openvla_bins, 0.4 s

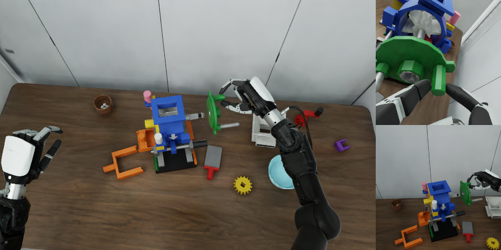R 103 -83 922, -88 15 44, -20 -98 -5, 17, tips -1 137 179, -6 172 175, -16 123 108, -30 128 112, -51 130 118. L -350 32 827, 51 -30 81, 31 -81 -49, 20, tips 45 142 167, 43 180 163, 39 129 100, 54 131 101, 76 130 103. Camera 1005, 0 -44 -90

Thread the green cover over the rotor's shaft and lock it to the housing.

125 128 127 128 128 128 0 128 128 128 128 128 128 128 128 128 128 128 128 128 128 128 128 128 128 128 128 128 64 128 128 128 128 128 128 128 128 128 128 128 128 128 128 128
